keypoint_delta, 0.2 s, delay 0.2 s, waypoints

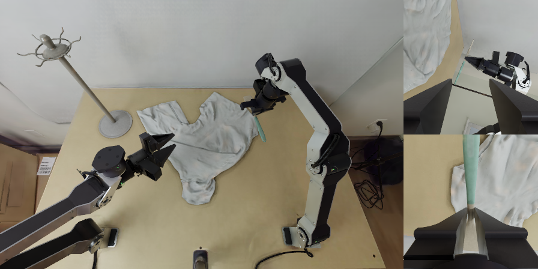R 218 573 391, -6 99 10, -97 -3 -24, 10. L -91 504 234, 73 22 65, 1 -95 30, 47. Camera 702, 1 89 46, 100 -1 0

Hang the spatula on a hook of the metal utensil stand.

R446470467486499501506499505 L536497498512503485505496495
